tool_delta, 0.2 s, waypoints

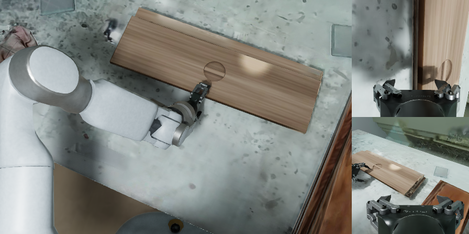R 479 812 89, -20 58 79, 97 1 23, 102. L 92 1084 383, 41 75 52, 28 -64 71, 91. Camera 1151, 0 96 29, 100 0 0

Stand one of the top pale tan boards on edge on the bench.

L500500500500500500499
